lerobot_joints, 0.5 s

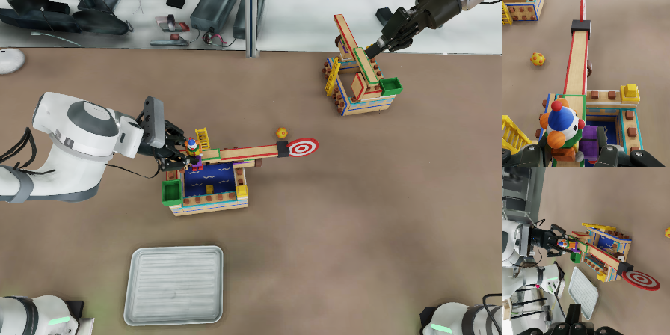R joints 22 14 -20 -94 56 85 -32, 545 -259 420, -28 76 -58, 31 -50 -81, 0. L joints -49 2 13 -142 -91 149 125, 415 156 187, 12 -71 -69, -99 -17 1, 43. Camera 11 -1 904, 45 0 -89, 2 -100 1
{"right_j1.pos": 21.5, "right_j2.pos": 14.3, "right_j3.pos": -19.8, "right_j4.pos": -94.4, "right_j5.pos": 56.2, "right_j6.pos": 84.9, "right_j7.pos": -31.9, "right_grip.pos": 0, "left_j1.pos": -49.0, "left_j2.pos": 2.3, "left_j3.pos": 12.9, "left_j4.pos": -142.1, "left_j5.pos": -91.0, "left_j6.pos": 149.1, "left_j7.pos": 125.4, "left_grip.pos": 49}

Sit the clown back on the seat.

{"right_j1.pos": 21.5, "right_j2.pos": 14.3, "right_j3.pos": -19.8, "right_j4.pos": -94.4, "right_j5.pos": 56.2, "right_j6.pos": 84.9, "right_j7.pos": -31.9, "right_grip.pos": 0, "left_j1.pos": -48.5, "left_j2.pos": 4.7, "left_j3.pos": 13.2, "left_j4.pos": -140.8, "left_j5.pos": -91.3, "left_j6.pos": 147.5, "left_j7.pos": 126.2, "left_grip.pos": 3}
